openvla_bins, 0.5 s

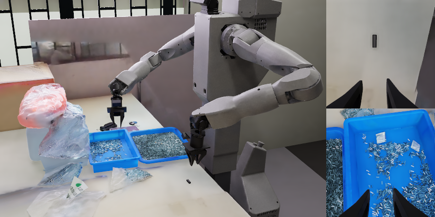R -239 87 1924, 8 92 -38, -99 4 -12, 29. L 137 236 1604, -6 89 44, 92 -13 38, 29. Camera 890, 0 -94 -34

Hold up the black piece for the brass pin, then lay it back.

131 126 129 126 127 127 86 129 124 124 128 128 128 86
